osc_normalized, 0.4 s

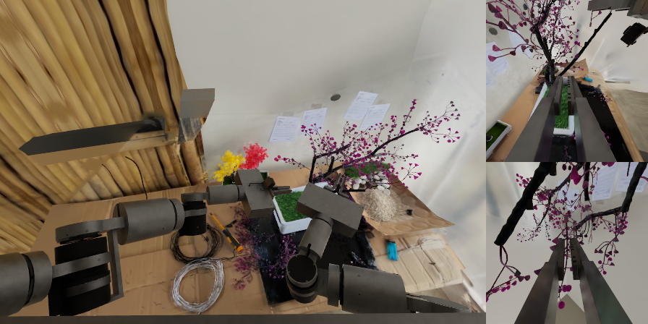R 484 -278 397, 84 -54 0, 54 84 0, 7. L 503 -135 321, 26 -93 -27, -96 -27 1, 6. Base. Camera 77 -3 911, 68 0 -73, -1 -100 -1

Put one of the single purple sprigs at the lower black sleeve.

[-0.002, -0.015, -0.013, 0.005, -0.022, 0.001, 1.00, 0.000, 0.000, 0.000, 0.000, 0.000, 0.000, 0.85, 0.000, 0.000, 0.000]
